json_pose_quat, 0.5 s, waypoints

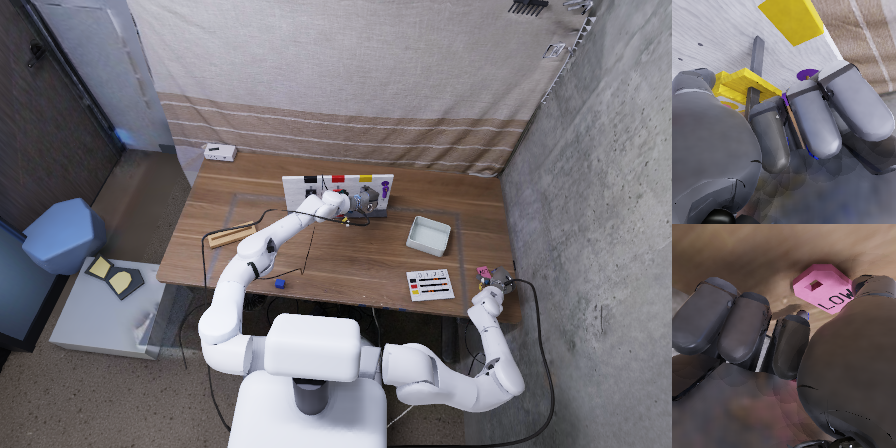R 489 -638 18, 48 14 -86, -28 96 0, 51, tips -27 -133 239, -24 -190 239, -4 -138 138, 19 -142 130, 32 -145 124. L 736 -120 166, 86 9 -49, 10 -99 0, 42, tips -52 142 230, -50 193 231, -18 138 131, 4 142 127, 23 144 123. Camera -184 -41 1394, 54 2 -84, 7 -100 2
{"right": {"position": [0.489, -0.638, 0.018], "rotation": [0.258, -0.135, 0.956, 0.039], "gripper": 0.051, "thumb": [-0.027, -0.133, 0.239], "index": [-0.024, -0.190, 0.239], "middle": [-0.004, -0.138, 0.138], "ring": [0.019, -0.142, 0.130], "little": [0.032, -0.145, 0.124]}, "left": {"position": [0.736, -0.120, 0.166], "rotation": [0.027, -0.863, -0.045, -0.502], "gripper": 0.042, "thumb": [-0.052, 0.142, 0.230], "index": [-0.050, 0.193, 0.231], "middle": [-0.018, 0.138, 0.131], "ring": [0.004, 0.142, 0.127], "little": [0.023, 0.144, 0.123]}}

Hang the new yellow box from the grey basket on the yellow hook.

{"right": {"position": [0.491, -0.637, 0.006], "rotation": [0.258, -0.136, 0.956, 0.038], "gripper": 0.054}, "left": {"rotation": [0.028, -0.863, -0.045, -0.502], "gripper": 0.000, "little": [0.023, 0.145, 0.123]}}
